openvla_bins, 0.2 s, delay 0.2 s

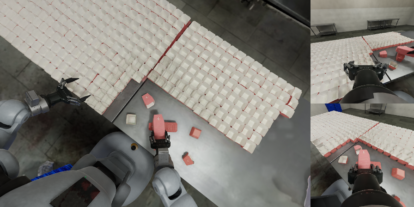R 18 139 859, -6 -51 86, 100 -5 5, 55. L -343 -83 808, 65 -42 64, 60 80 -9, 102. Camera 975, 0 -15 -99

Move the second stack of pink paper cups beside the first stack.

128 154 139 129 120 69 109 128 128 128 128 128 128 255
